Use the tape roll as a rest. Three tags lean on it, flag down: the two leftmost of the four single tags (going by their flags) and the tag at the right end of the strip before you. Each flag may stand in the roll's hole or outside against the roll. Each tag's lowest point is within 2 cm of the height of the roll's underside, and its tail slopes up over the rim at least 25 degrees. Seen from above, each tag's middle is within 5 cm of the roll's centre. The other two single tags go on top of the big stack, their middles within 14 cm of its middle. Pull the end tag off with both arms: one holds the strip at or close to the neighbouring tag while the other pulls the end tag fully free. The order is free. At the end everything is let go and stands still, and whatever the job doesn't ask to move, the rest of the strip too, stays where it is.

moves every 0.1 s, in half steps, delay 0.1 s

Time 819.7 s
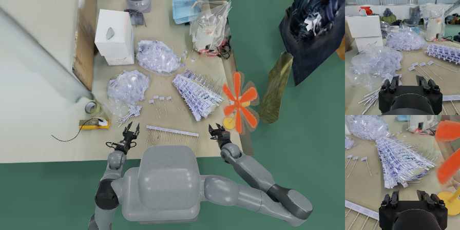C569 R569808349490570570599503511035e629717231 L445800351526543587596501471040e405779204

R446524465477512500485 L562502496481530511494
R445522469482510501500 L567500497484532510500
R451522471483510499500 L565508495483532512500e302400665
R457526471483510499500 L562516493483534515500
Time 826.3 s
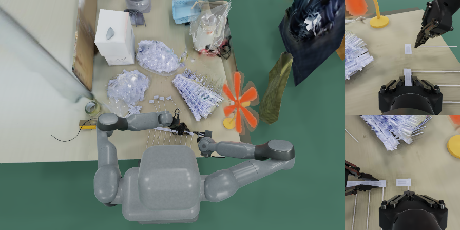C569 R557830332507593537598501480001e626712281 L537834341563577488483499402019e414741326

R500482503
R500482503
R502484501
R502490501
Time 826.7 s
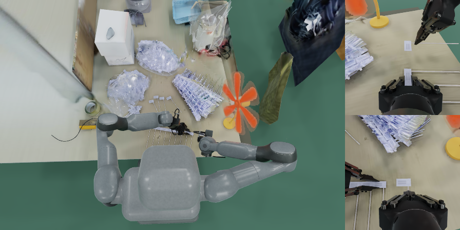C569 R558827332507593537598501480001e627712279 L537834341563577488483499402019e414741326

R500494503
R499496502
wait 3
L500500500500500500516
L500498500500500500516
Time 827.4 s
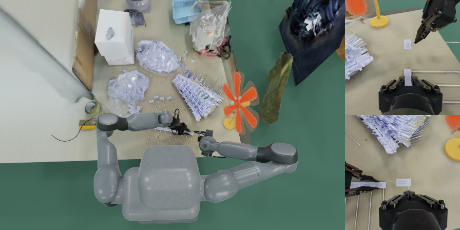C569 R558827332507593537598501480001e627711278 L537834341563577488483499401020e414741326

R490494528501500506500 L500496500500500500513
R481488556501502511500 L503490502
R485486560504502511500 L504490501
R484486559504502511500 L499474504500498497500
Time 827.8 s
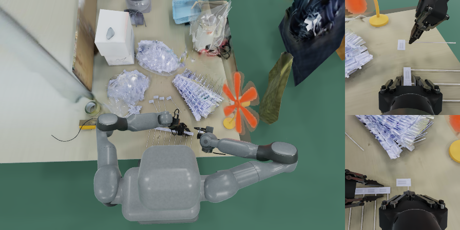C569 R555825339501593537598507480001e627711279 L536835341562577488483499401033e413741326

R479486562503502512500 L493458505501494496500
R480484563504502511500 L493454509502494494500
R474486561503502510500 L488446508500488490489
R466488565501502511500 L478438515500478490489
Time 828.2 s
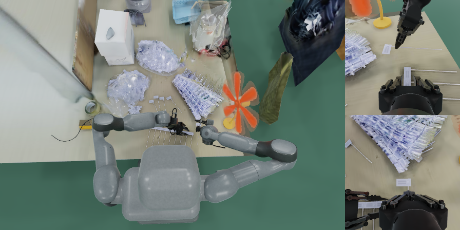C569 R550823350494592538596515477001e625710283 L533828342565576493490499401031e407740324

R469488555503500510500 L480446512500482490492
R467490551503500510500 L486456512500480487500
R456492552501502511500 L481466521501472486500
R465494541502502507500 L483476515500480490500e464496481
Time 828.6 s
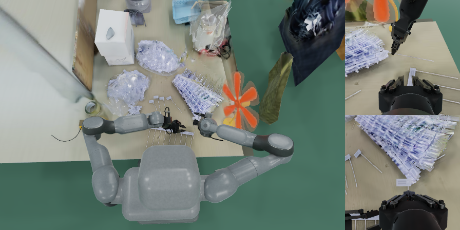C569 R543820361487591539594523476001e622709289 L526821347570571506509500400023e396740318

R460496537502500507500 L484474513500480487500e467494481
R449498541501500508500 L476466527503472487500
R464498533 L481478518500480490500
R460498527501500506500 L487474513502480488500
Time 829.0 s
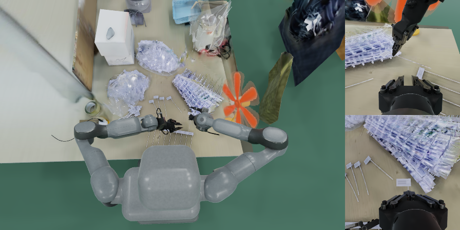C569 R535819368484590540593527476001e618709297 L521818350573567517524499403023e387741312

R449498531501502508500 L476470527501468486500
R440496540501500508500 L467470525500464484500
R440498537501500508500 L470468525500466484500
R446498536502500507500e474522533 L470470525501466486500
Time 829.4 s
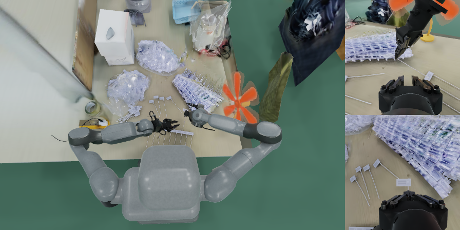C569 R525818375479589541591533475001e613710304 L513814356572560536547496412023e381745304

R448498533502500507500e478528528 L468470528501464486500
R452502528499500507500 L469472524501464486500
R456502526499500507500 L467472525500464487500
R458498528501500506500 L469474524500466487500
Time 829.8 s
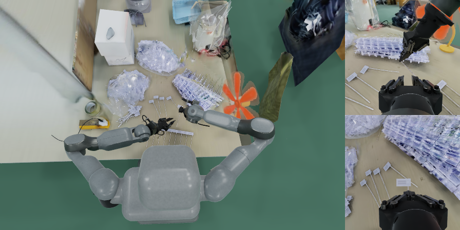C569 R516818382475588541589538475001e608713309 L505810361563555555569492428023e376748297

R459498526501502506500 L466474527500464487500
R461498523e483532515 L467480525500464487500
R464500520501500506500e487538510 L471480523500464487500
R477504510 L486486514501480493500e505526484
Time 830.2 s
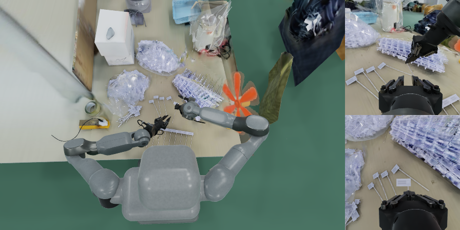C569 R509817386472586542587541474001e604716313 L496808367550550570585486449023e376753293

R483504509 L501490511502480491500e517536491
R477500513500500503500 L495496519502468488500
R480500509e492524504 L504498508499480492500
R484502510e494530501 L505500509499484494500
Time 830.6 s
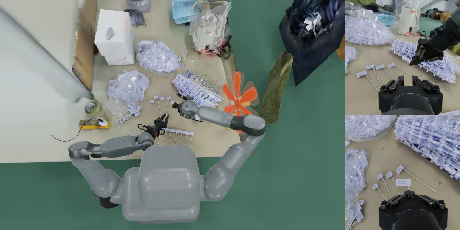C569 R506816389471586542587542474001e603719315 L496808368541548577591482462023e380760291

R484504508500500503500 L503500515501480493500
R484502508 L511502509501482493500
R489502504 L504498508501490496500
R489500507500500503500 L505494507
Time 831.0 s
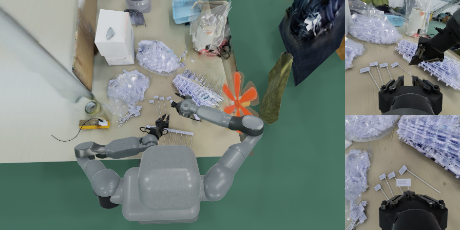C569 R503817390470586542586543474001e602723315 L496809369534547581594480473023e384764292

R488500508e496526499 L499494507
R485502509e494530501 L499494507
R485504506 L501494506
R490504503 L501492506
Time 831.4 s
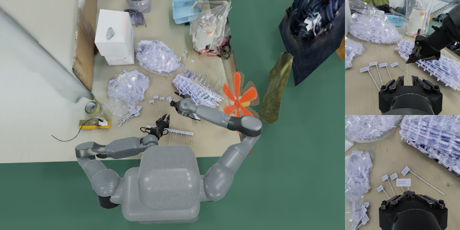C569 R501816392469585542586544474001e601726315 L496809369534547581594479473023e384764292

R496502502 L501492506
L501492506
L501492506
L501492506
L501494506
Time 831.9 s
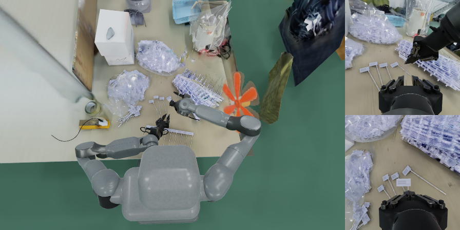C569 R501817392469585542586544474001e600726316 L496809369534547582594479473023e384764292

L502496504
hold
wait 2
L504512514
L507528523
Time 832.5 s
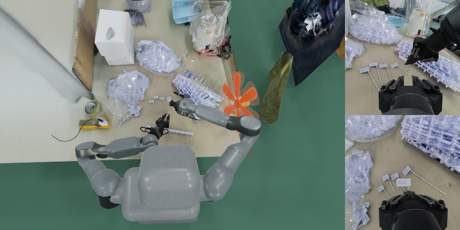C569 R501817392469585542586544474001e600727316 L497809370534547582594479473023e385765292

L506534528501498498500
Re503516492 L506534525
Re503516492 L503524512499500502477
L499510504499500502477
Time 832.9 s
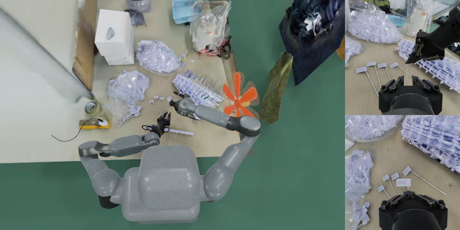C569 R500817392469585542586544474001e600728315 L497815375533546582594478474013e387766293

L501502498500500500487
hold
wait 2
R503500500499502502520
R503500500499502502520
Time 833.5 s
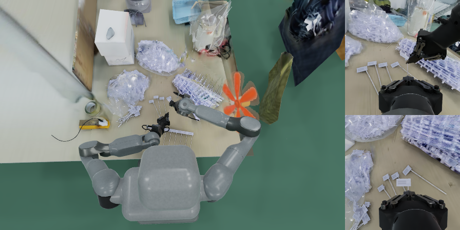C569 R501817392469585542586544474004e600728315 L497815375533546582594478474001e387766293

R500500500500500500515
hold
hold
hold
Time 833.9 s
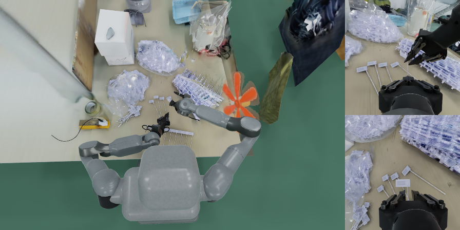C569 R501817392469585542586544474019e601728315 L497815375533546582594478474001e387766293

hold
R503486492
R507476488
R507478491
R507480495
R506480492
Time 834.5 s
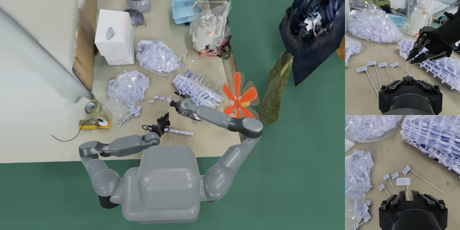C569 R502813390469585542586544474019e602727313 L498815375533546582594478474001e387766293

R505480494e511510486
R505482494e511514486
R505488491
R506488492
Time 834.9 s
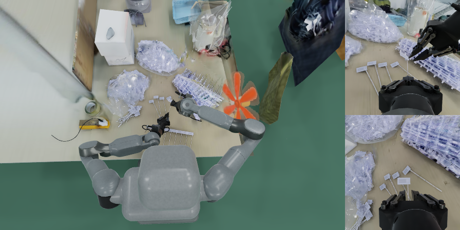C569 R503810388469585542586544474019e604728312 L498815375533546582594478474001e387766293

R505488494
R502490497
R501494498
Re502510494
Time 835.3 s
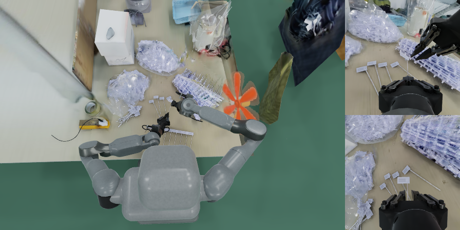C569 R504809388469585542586544474019e605728311 L498815375533546582594478474001e387766293

Re502510494
hold
hold
hold
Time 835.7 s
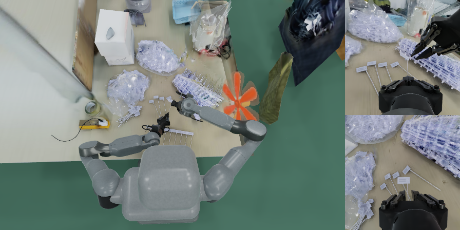C569 R504808388469585542586544474019e605729310 L498815375533546582594478474001e386766293

hold
L471490498494494498500
L443482495491488495500
L447480499495488496500
L453478495492488497500
L442474492488486496500
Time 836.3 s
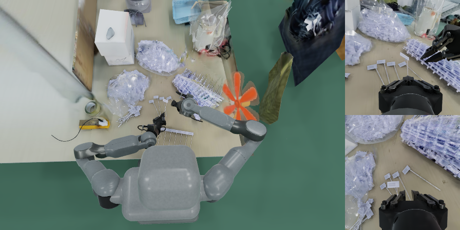C569 R504808388469585542586544474019e605729310 L488813373528551581595474483001e381763289

Re501516496 L430466498491484495500e463486466
Re499518494 L434462496491482495500e468488467
L435466492488482493500
L437460493489482494500
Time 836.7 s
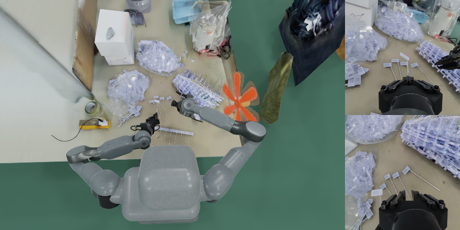C569 R504808388469585542586544474019e605731310 L474806372520557579595469498001e375760284

L459474500494488498500
L464472500495490496500
L444470496491484495500
L432460499489482494500
